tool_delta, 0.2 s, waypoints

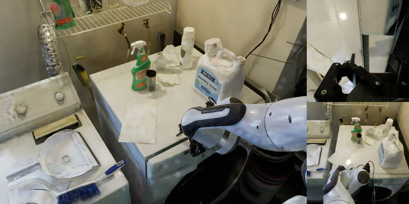R 120 834 631, -42 88 23, 37 40 -84, 78. Camera 925, 0 69 73, 100 0 0

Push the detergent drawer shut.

R501484510501500499501
